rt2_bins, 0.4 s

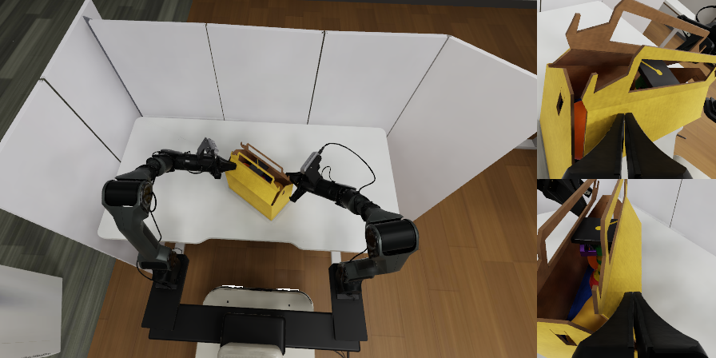R 308 -92 196, 49 77 -42, 84 -54 0, 0. L 337 110 200, 19 -89 -42, -80 -39 45, 0. Camera -153 -38 1067, 46 2 -89, 5 -100 1

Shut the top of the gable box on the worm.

0 128 110 147 120 115 117 255 120 148 133 146 129 131 255
